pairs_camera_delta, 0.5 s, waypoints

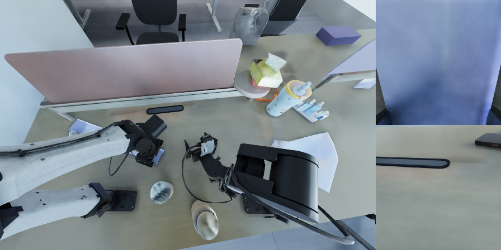R 37 63 559, -39 -73 57, 92 -31 23, 98. L -152 134 554, 3 45 89, 33 -85 42, 68. Camera 578, 1 -44 -90

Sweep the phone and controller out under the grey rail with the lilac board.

R: position x=+0 y=+0 z=+0 rotation rx=-0.2 ry=+0.1 rz=-0.2 grip=+1 | L: position x=+3 y=-1 z=-4 rotation rx=+0.7 ry=+0.3 rz=-1.1 grip=-3
